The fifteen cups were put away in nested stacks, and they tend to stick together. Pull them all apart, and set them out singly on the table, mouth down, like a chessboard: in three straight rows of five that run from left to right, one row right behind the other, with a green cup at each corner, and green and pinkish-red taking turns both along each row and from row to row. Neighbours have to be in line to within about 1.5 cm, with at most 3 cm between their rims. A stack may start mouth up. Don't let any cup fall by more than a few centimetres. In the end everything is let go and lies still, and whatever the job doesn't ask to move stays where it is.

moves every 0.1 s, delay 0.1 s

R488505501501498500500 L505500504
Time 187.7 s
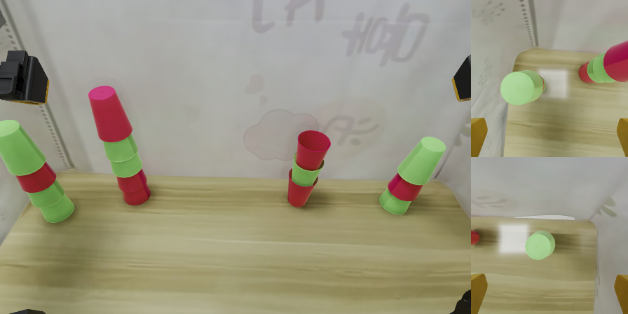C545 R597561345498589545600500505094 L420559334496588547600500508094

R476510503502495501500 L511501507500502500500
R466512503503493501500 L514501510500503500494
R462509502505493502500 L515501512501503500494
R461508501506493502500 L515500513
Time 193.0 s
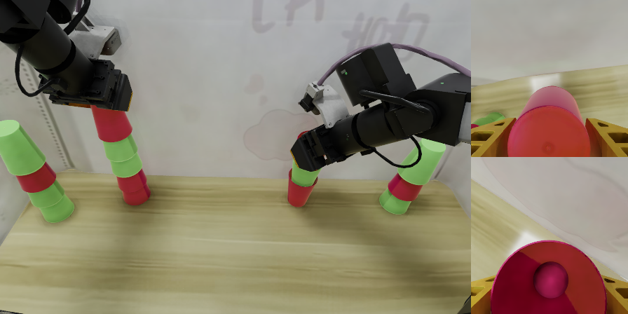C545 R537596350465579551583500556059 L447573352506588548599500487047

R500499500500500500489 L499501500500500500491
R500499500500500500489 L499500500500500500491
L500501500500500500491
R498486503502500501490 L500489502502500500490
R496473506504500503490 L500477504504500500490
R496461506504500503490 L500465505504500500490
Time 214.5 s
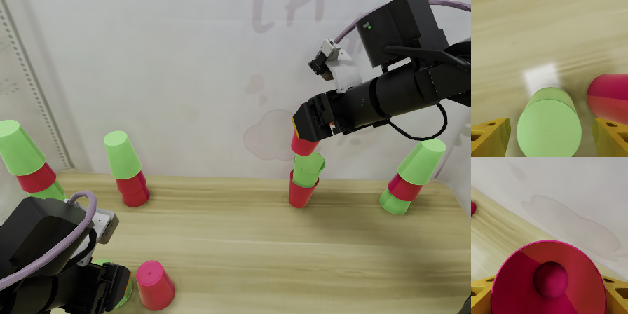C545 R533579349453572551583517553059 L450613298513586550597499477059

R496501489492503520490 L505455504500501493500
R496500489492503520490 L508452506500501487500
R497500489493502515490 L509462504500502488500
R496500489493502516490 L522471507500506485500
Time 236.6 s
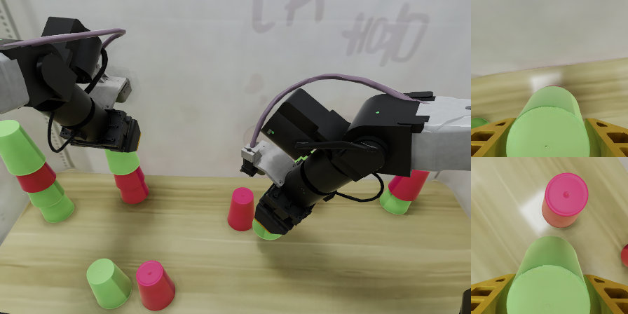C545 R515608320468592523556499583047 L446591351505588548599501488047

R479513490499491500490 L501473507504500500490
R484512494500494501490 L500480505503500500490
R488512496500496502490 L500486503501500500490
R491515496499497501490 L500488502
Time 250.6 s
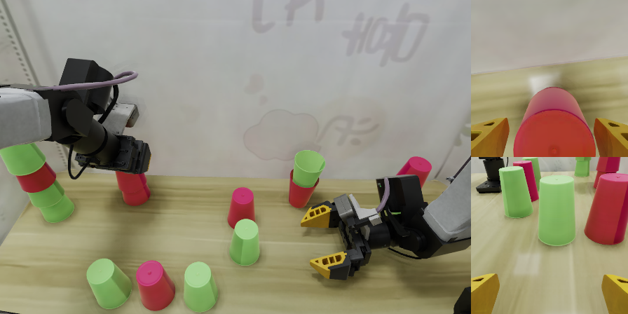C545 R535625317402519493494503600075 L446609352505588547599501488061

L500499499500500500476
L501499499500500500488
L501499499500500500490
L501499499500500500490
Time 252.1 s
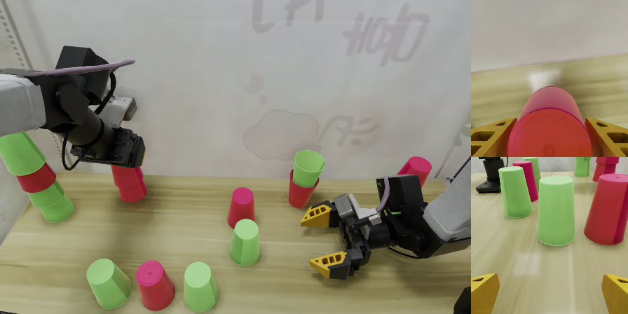C545 R535625317402519493494503600076 L446601352505589546599501488047

L501477502
L501482506504500500490
L501484508505500499490
L501485507504500499490
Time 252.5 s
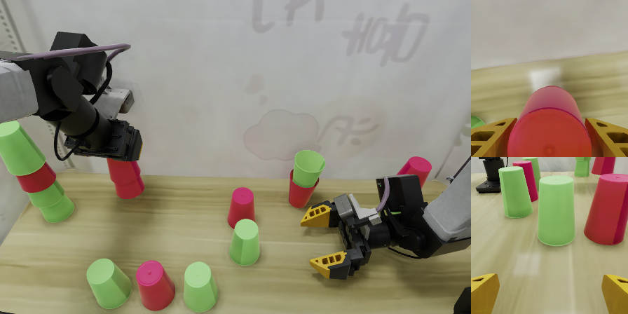C545 R535625317402519493494503600076 L446599350505590544599501488047

L501485507504500499490
L501485508505500500490
L501487506504500500490
L500491504
L500495502
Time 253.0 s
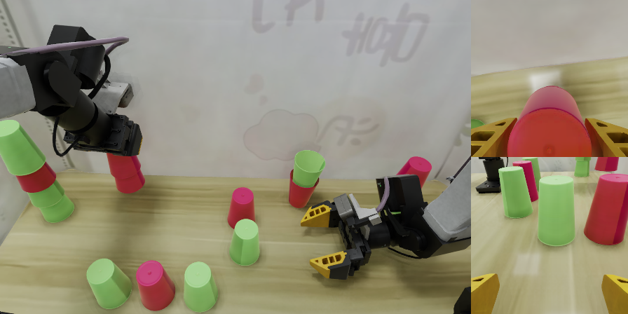C545 R535625317402519493494503600076 L446596352505588547599501488047

L500498501
hold
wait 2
L505490498500503500490
L510481495500506500490
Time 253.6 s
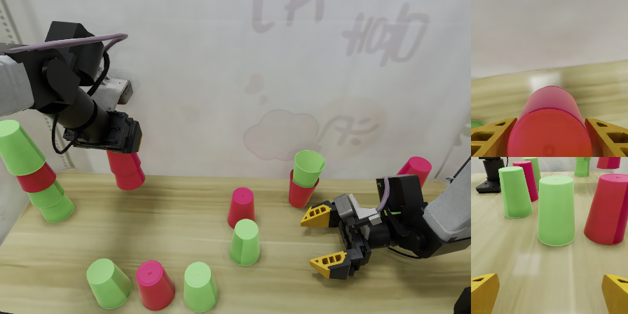C545 R535625317402519493494503600076 L446594351505588547599501488047

L523478492501510499490
L535481488502514499490
L539486485501515499490
L540490483501516499490
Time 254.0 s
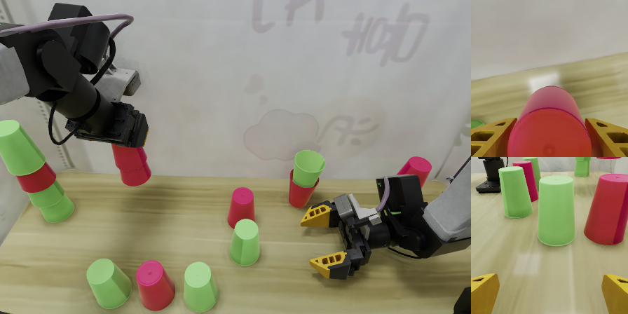C545 R535625317402519493494503600076 L454588348510588547598501478047

L541492483501516499490
L543493482500517499490
L530496487500512500490
L530496487500512499490
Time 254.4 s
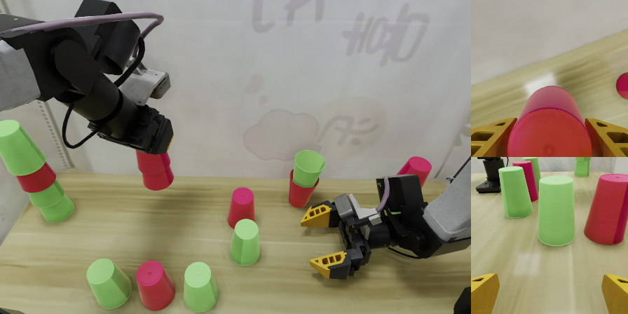C545 R535625317402519493494503600076 L467585344518587546593501463047

L534496485500514499490
L540494482500516499490
L541494481500517499490
L542495481500518499490
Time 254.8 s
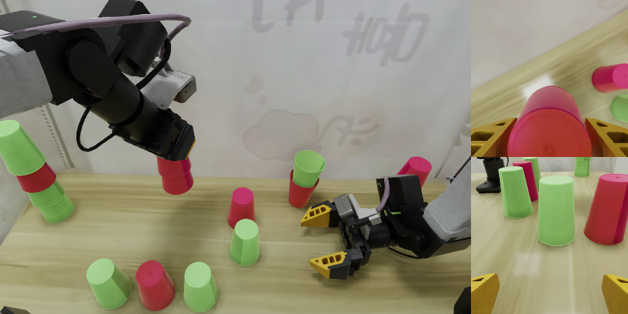C545 R535625317402519493494503600076 L478583339525586544587500450047

L540497482499518499490
L541499482499519500490
L542502482498519501490
L541504482497519501490
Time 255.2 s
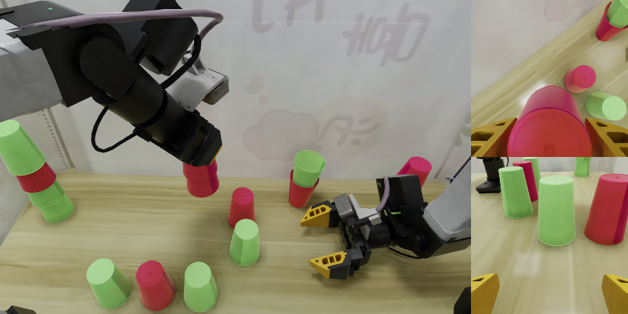C545 R535625317402519493494503600076 L490578333534584542577501436047

L541504482497519501490
L543503481498519501490
L543503480498519501490
L543505480498519501490
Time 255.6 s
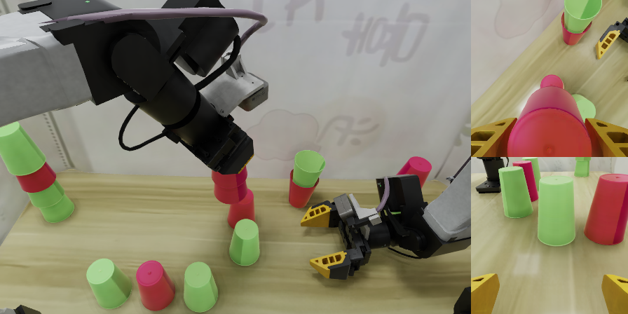C545 R535625317402519493494503600076 L503576328541584536565501424047

L543506480498519502490
L544507479498519502490
L542517479498520502490
L540527480498519501490
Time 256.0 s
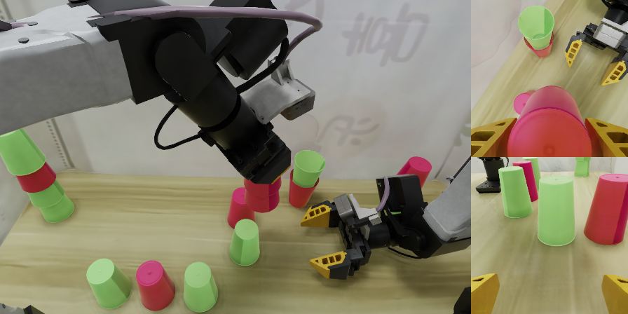C545 R535625317402519493494503600076 L516575323547584529551501414047

L538533482498519501490
L525545484497518503490
L513558486496518505490
L505564487496517506490
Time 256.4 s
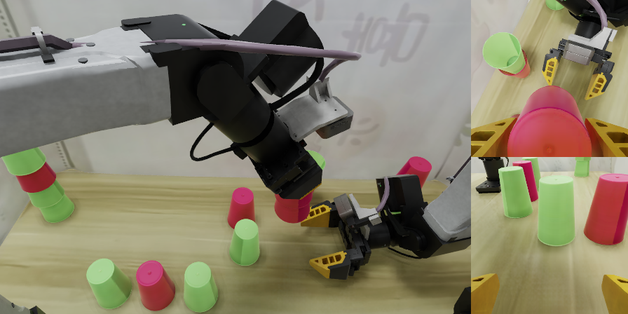C545 R535625317402519493494503600076 L526581321554581524537503407047

L502554488496514506490
L499548490495510505490
L499543492496507504490
L498544492495506505490
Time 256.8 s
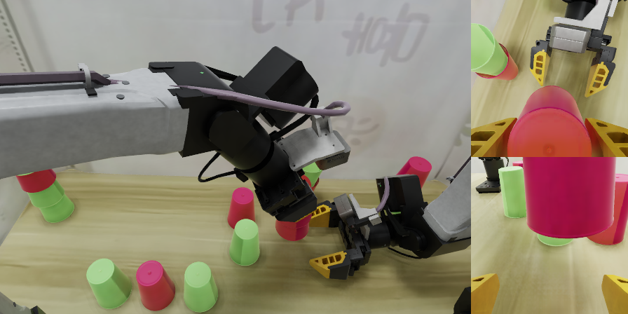C545 R535625317402519493494503600076 L527591319555581519529503404047

L497542492495505505490
L497539492495504505490
L496536493495504505490
L496534493495504504490
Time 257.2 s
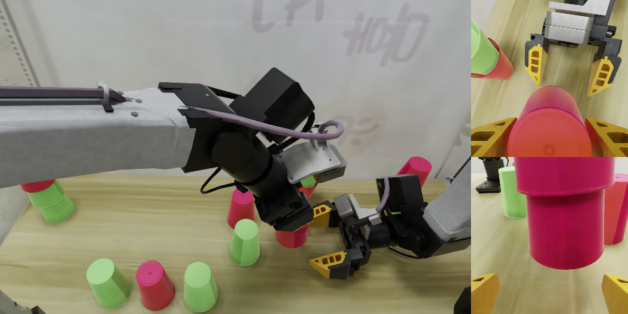C545 R535625317402519493494503600076 L527596319554582518528503404047

L496534493495504504490
L495534493495504505490
L495533493495503505490
L495530493496503504490
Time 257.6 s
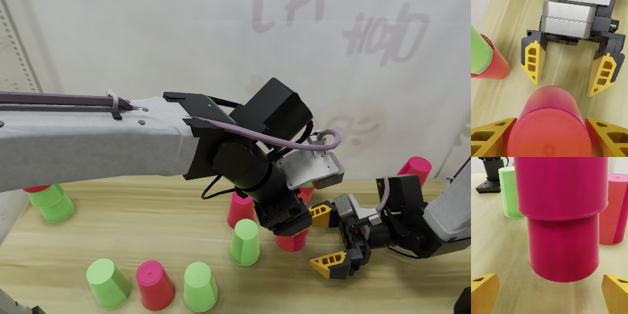C545 R535625317402519493494503600076 L528600319555582518527503404047

L495527493496503504490
L495525493495503505490
L495523493495503504490
L496523494496503504490
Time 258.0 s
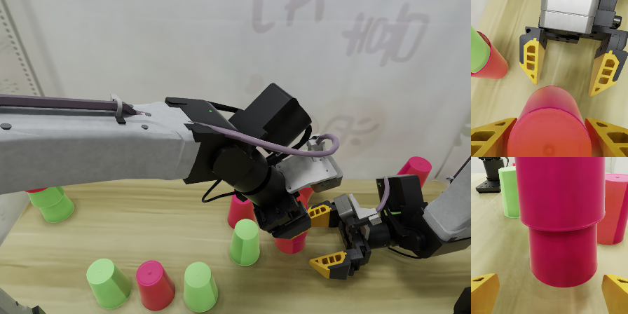C545 R535625317402519493494503600076 L528601319554582517526503404047

L496523493496503504490
L496520495496502504490
L497512497497501502490
L499504499
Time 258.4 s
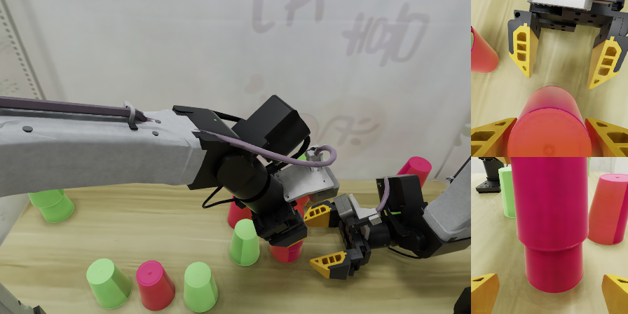C545 R535625317402519493494503600076 L527606317552584513525500403047

hold
hold
hold
hold
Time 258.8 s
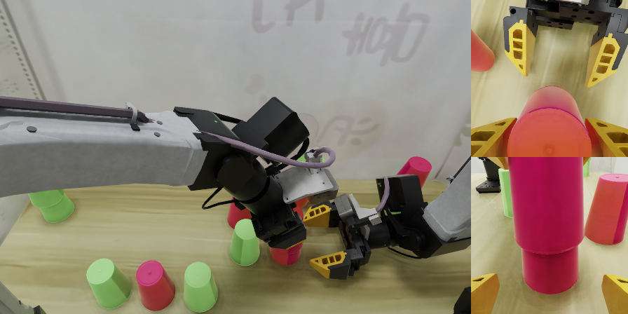C545 R535625317402519493494503600076 L527606317552584513524500403047

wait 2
R489503498500495501509
R477506497500489501509
R473507496498487500500
R474505495498488500500
R481504495499491500500
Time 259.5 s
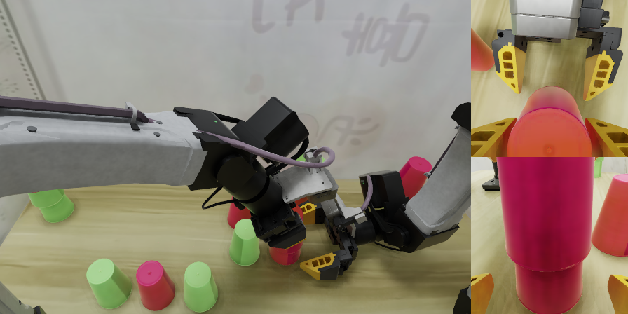C545 R528627317403519483483501598084 L527606317552584513524500403047

R486504495498493500500
R492502496498496500486
R495501496498497500486
R497500496498498500493
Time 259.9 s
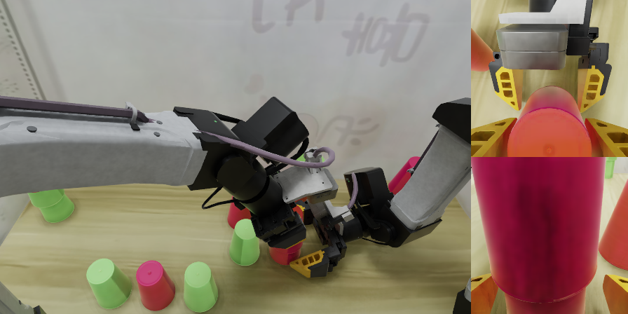C545 R526627317404519479478501598071 L527606317552584513524500403047

R497500496
R498500496
R498500496
R498500497499499500476
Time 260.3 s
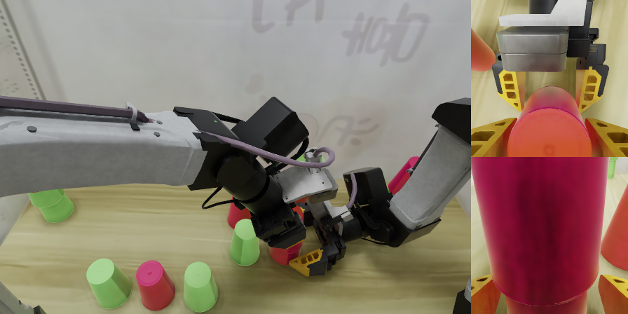C545 R525627316404519478478501597070 L527606317552584513524500403047

R499500497499499500476
R499500498499499500489
R500500499500499500491
R500500499500500500491
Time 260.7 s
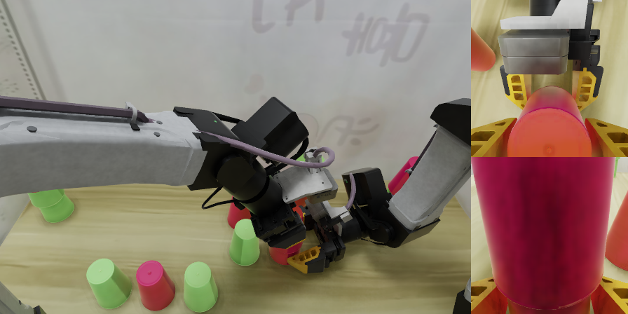C545 R525628316405519477477503597056 L526606317552584513524500403047

R500499499501500501491
L502495501501501499490
R500500498 L504490501
R501500498 L505482502502501498490
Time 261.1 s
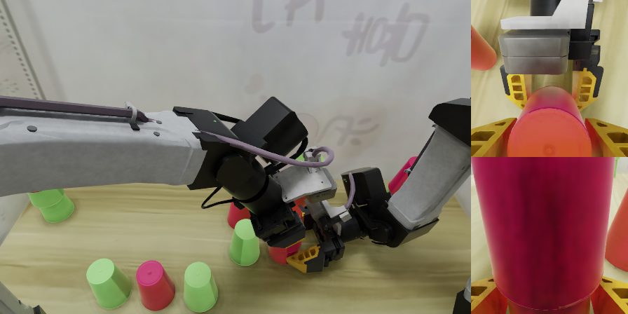C545 R525628316404519477477502597056 L526606317552585513525500403047

R501500498 L506474503502501497490
R501500498 L506467503503501497490
L505464503503501496490
L504465503504501496490
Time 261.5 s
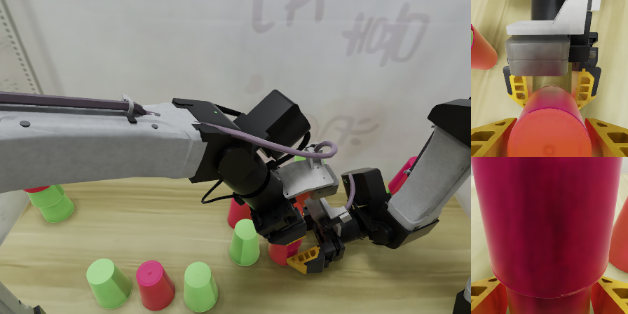C545 R525628316404518477477502597056 L526603317550585512525499403047

R501501501 L501467501503501496490
R501501502 L499468500503501497490
R501501502 L498469500503501496490
R501502502 L496469500503501496490
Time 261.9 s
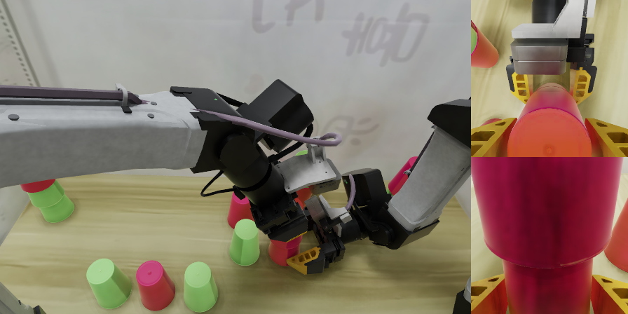C545 R525628315404518477477502597056 L525600317549586511525498403047

R500502502 L497472500503501497490
R501503504 L499474503503501497490
R501504505500501500490 L500475506503500497490
R501502507 L501477506504500497490
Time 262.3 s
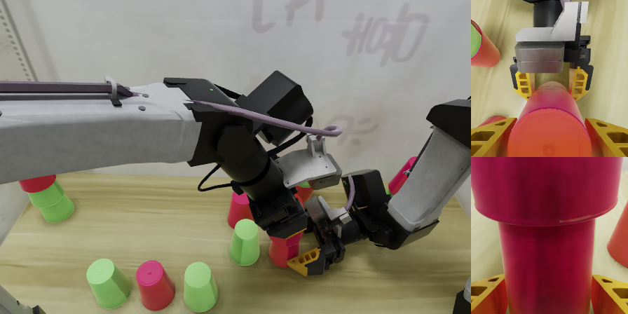C545 R525629315405519476477505597056 L524598317549586511525498403047

R501500507 L502479506504501496490
R500499507 L503480504504501496490
R500499506 L503480504504501496490
R500499506 L503480503504501496490
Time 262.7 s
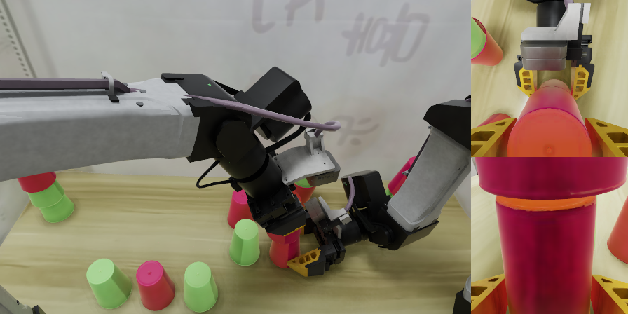C545 R525629315405519477477505597056 L524597317549586511525498403047

R500499506 L503480503504501496490
R499499505 L502483502503501497490
R499499503 L501487501502501498490
L500492501
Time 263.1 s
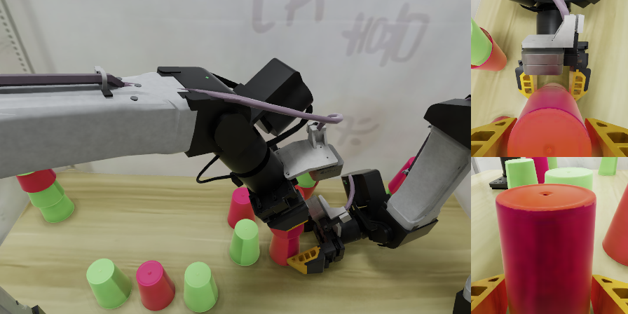C545 R525629316404519477478504597056 L525593318551585512524500403047

L500497500
hold
hold
hold
R500500500501500500528
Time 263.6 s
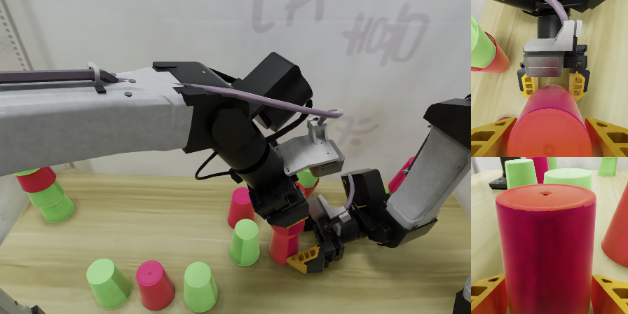C545 R525629316404519477478503597056 L525593318552585513524500403047

R500500500501500500528
R500500500500500500516
hold
hold
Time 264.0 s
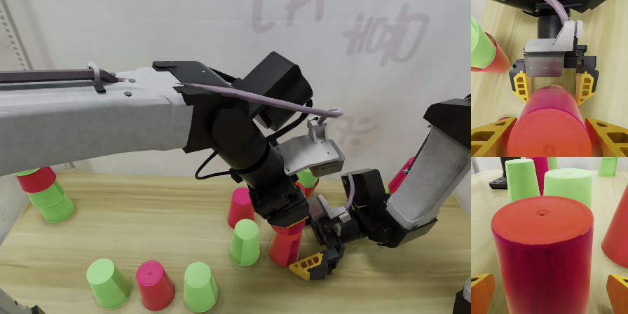C545 R525629316404519477477503597082 L525593318552585513524500403047

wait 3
R509492503500504500500
R518485505500509500500
R523472504501511500500
R524464500501512500500
R519467498501510500500
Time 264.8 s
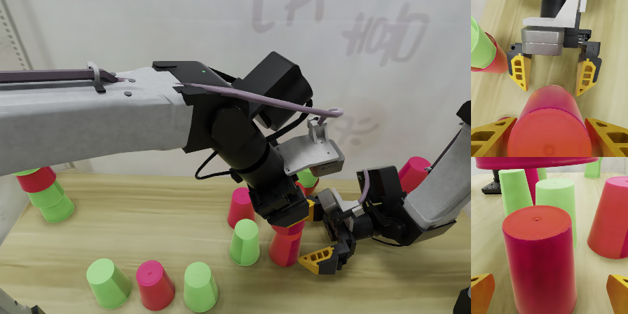C545 R532622319402519488488503599082 L525593318552585513524500403047

R520477495498513496500
R523487491493516493500
R526492492493520491500
R526495495494522490500
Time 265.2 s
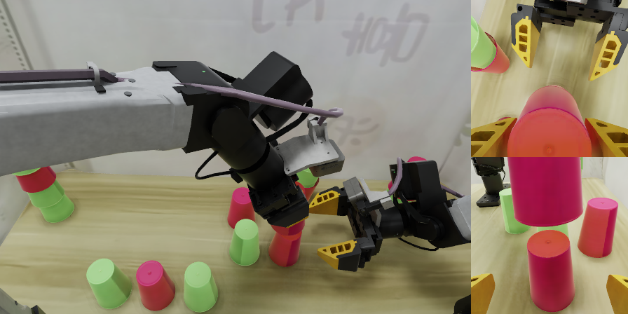C545 R539613317402522502503507600082 L525593318552585513524500403047

R526499495493523490500
R526501496492523490500
R525502497491523490500
R525503498491523490500
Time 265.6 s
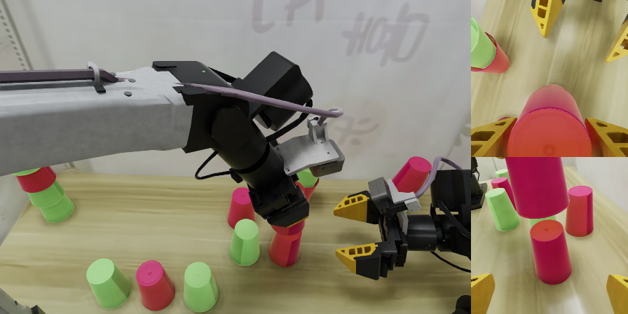C545 R548610314408533523529515595082 L525593318552585513524500403047

R525503499492524490500
R526502501492524491500
R526499503493524491500 L494499497
R526496504493524491500 L488498495
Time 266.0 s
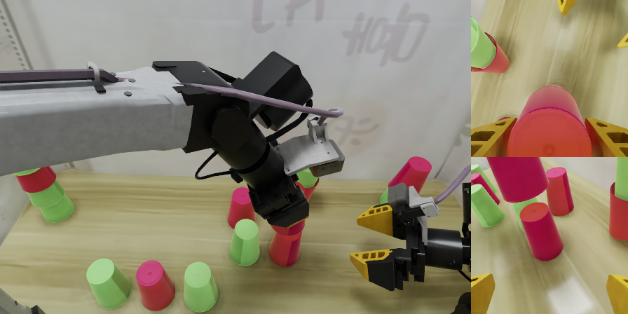C545 R554611311417542537549521585082 L525593318552585513524500403047

R526493504494524491500 L483497491500499501490
R527493504494525492500 L479501488
R528493505493525492500 L476510481499498504490
R528492506493525492500 L474515476498498505490
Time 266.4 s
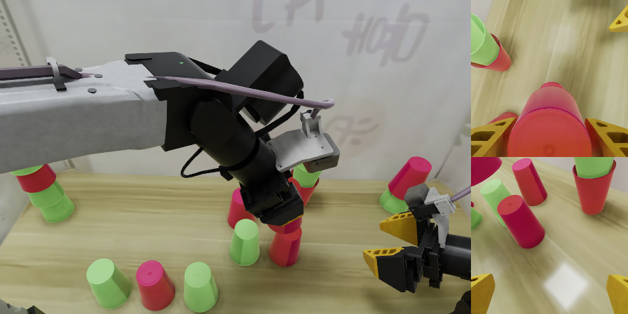C545 R561609311431551551568524569082 L521588315554583514524501403047

R530492507492525492500 L474518473498498506490
R531492508491525492500 L477518471498498505490
R534492512490525492500 L479524470498497506490
R535491516488524492500 L479528471498496506490
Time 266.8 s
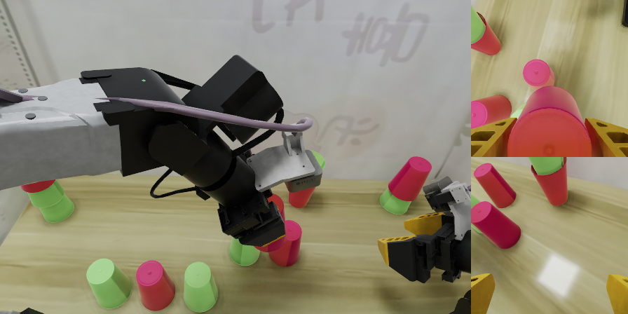C545 R570605313449561561585524547082 L513591305552585513524500403047

R535491523486522491500 L482533477499496506490
R534490529485519489500 L486535484499496506490
R529493525489516490500 L489531490499496506490
R525493527490514489500 L491533493499496506490
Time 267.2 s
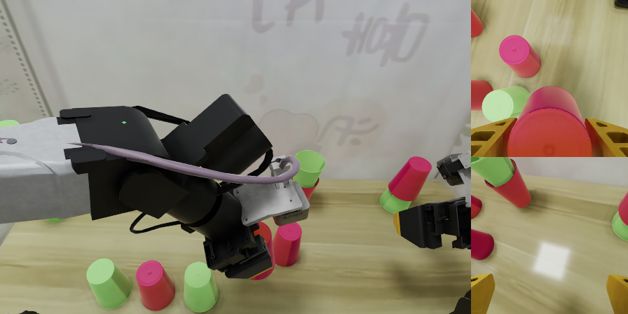C545 R578602321462573557592524531082 L511597300550586512525499403047

R523490531492514488500 L492535495500497504490
R522488534492513488500 L492535495500497505490
R524489535493515488500 L491537495500498505490
R524488535495516487500 L493536496500498505490
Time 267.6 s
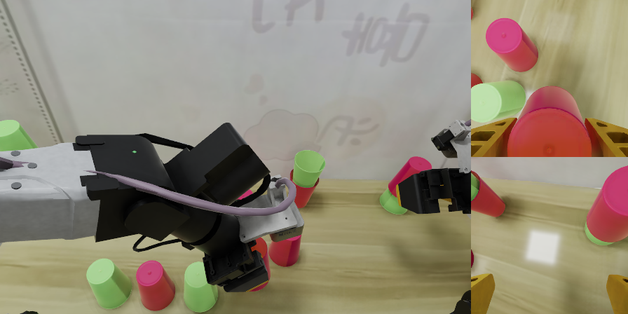C545 R582600331474582551596518520082 L511603299550586514527500404047

R522488534496516487500 L491537496499498505490
R518489524499513490500 L491532496499498506490
R517493520500512491500 L491531496499498506490
R515495518500511492500 L492531497499499506490
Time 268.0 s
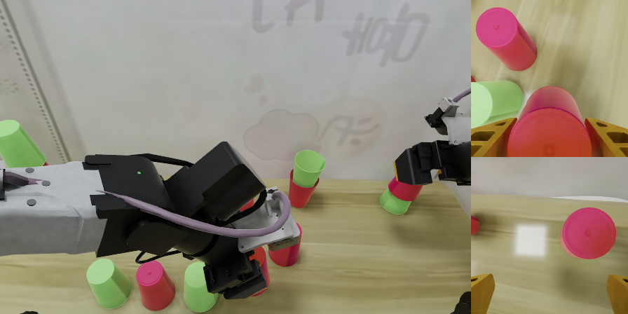C545 R587599340486587548599511509082 L511608299551585515527500404047

R513495519501510492500 L491532496499499507490
R512495517501509492500 L491531496498499507490
R511495514501507493500 L491528496499499506490
R510494513502507494500 L492527496499499506490
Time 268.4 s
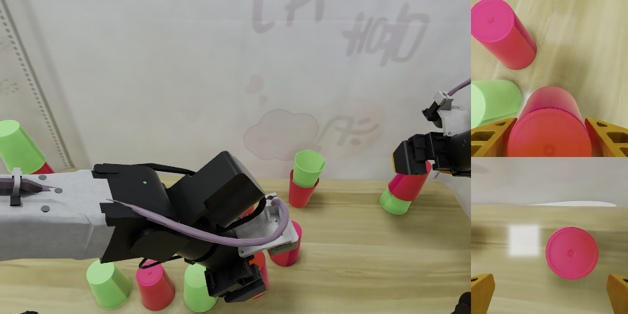C545 R589599344493588546600507503082 L511611299551585515528500404047

R509494512502506494500 L491526495499499506490
R508493512502506494500 L491526496499499506490
R508494512502506494500 L491526495499499507490
R507494510502505495500 L491525495498499507490
